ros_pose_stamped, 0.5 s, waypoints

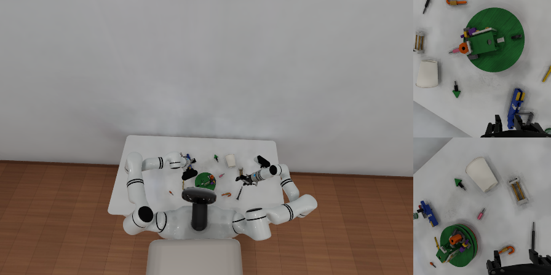R 301 -250 152, 10 44 -89, -29 -84 -45, 55. L 425 68 153, 38 -21 -90, -31 89 -33, 26. Camera -149 -22 1473, 50 0 -86, 1 -100 1
right_pose: {position: {x: 0.3014, y: -0.2505, z: 0.1520}, orientation: {x: -0.960, y: 0.154, z: -0.015, w: 0.234}}
right_gripper: {position: 0.0546}
left_pose: {position: {x: 0.4248, y: 0.0679, z: 0.1527}, orientation: {x: -0.185, y: 0.958, z: -0.140, w: 0.171}}
left_gripper: {position: 0.0263}

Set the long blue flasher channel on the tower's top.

right_pose: {position: {x: 0.3012, y: -0.2504, z: 0.1520}, orientation: {x: -0.972, y: 0.028, z: -0.045, w: 0.229}}
right_gripper: {position: 0.0554}
left_pose: {position: {x: 0.4744, y: 0.1132, z: 0.1203}, orientation: {x: -0.159, y: 0.939, z: -0.190, w: 0.238}}
left_gripper: {position: 0.0256}
